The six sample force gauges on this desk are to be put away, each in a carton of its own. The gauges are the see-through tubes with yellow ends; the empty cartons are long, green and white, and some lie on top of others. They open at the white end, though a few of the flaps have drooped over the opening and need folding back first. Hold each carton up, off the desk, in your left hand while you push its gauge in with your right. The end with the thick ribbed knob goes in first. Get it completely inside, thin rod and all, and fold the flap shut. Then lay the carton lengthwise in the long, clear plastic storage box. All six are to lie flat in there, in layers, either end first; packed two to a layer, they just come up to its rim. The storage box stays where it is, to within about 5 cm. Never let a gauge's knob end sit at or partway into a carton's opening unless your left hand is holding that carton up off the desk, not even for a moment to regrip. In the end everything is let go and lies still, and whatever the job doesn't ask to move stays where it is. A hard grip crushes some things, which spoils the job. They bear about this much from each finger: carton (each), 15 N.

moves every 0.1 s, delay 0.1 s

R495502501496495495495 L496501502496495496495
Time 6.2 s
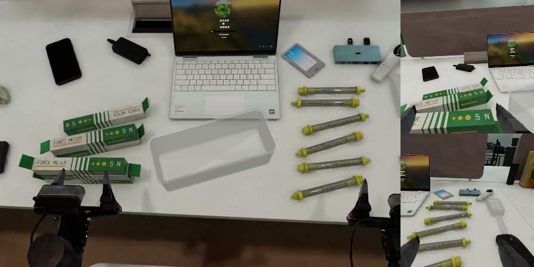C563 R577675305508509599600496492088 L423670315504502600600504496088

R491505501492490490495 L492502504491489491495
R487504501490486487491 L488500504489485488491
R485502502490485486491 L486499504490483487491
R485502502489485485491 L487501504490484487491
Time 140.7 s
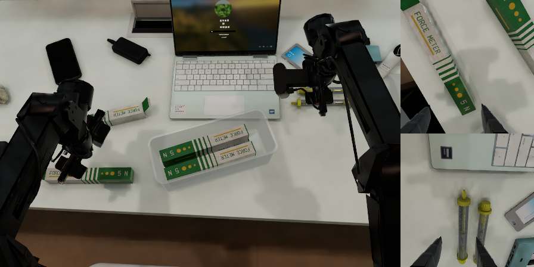C563 R552692370501599516499484599037 L418686326487599509539497592055

L465511495497482503500
L471510496497485502500
L478507497498489502500
L482506498498492503500
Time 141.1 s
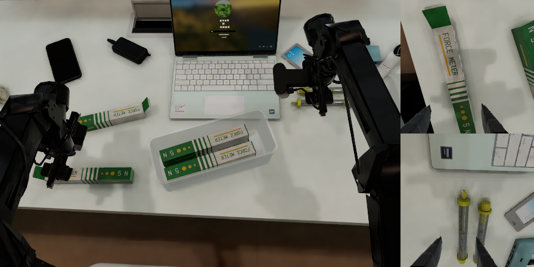C563 R552692370501599516499484599037 L407689325486599504519499598055

L484506498498493503500
L484506498498494502500
L485505497498494503500
L487505498498495503500
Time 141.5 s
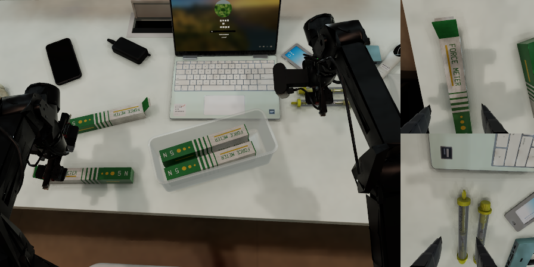C563 R552692370501599516499484599037 L403690325485599502511499599055

L487505498498495502500
L486505497498495502500
L487504497498495502500
L492503498498497502500
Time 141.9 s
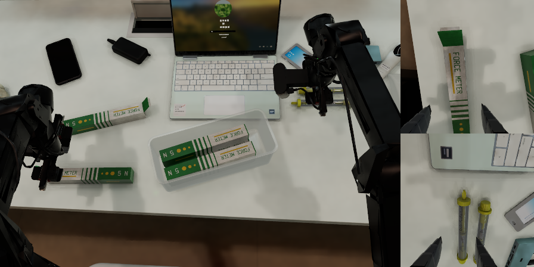C563 R552692370501599516499484599037 L400691325485599501506500600055

L494503499498498502500
L495502499498499502500
L495502499498499503500
L495501499499499503500
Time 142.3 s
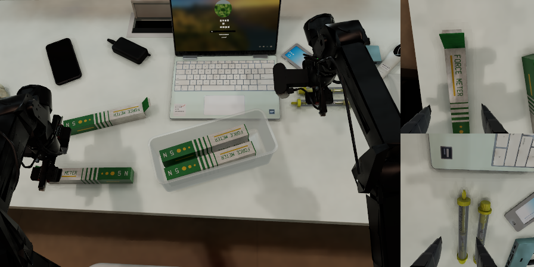C563 R552692370501599516499484599037 L399692325485599501505500600055

L495501499499499503500
L496501499
L498501499
hold
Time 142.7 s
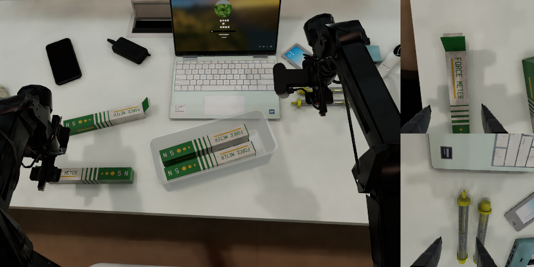C563 R552692370501599516499484599037 L398692325483599500505501600055

hold
hold
hold
R501514504500500500493 L499514499500499500495
R501529508500500500493 L497527499500498500495
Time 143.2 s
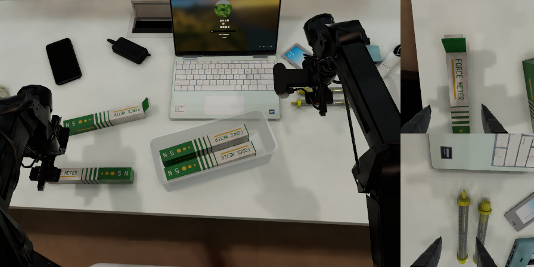C563 R552693370501599516499484599036 L398693324483598500504501600054

R502527508500500500495 L497523501500498499493
R501529508500499500495 L496522503501499500491
R501534508499499500495 L496525502501499500493
R501536507 L496527501
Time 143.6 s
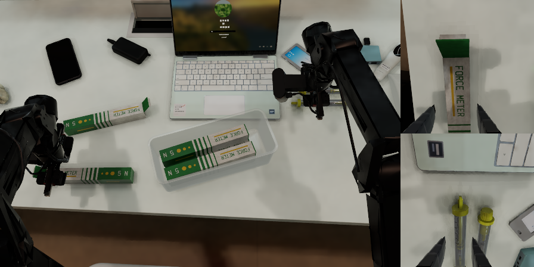C563 R552702372501599516500484599028 L397702324483598498502502600044

R501531505 L496522502
R500517504500500500481 L497511503502500500495
R499509502500500500481 L499504502501501500495
R499506500500499500490 L500500502501501500491
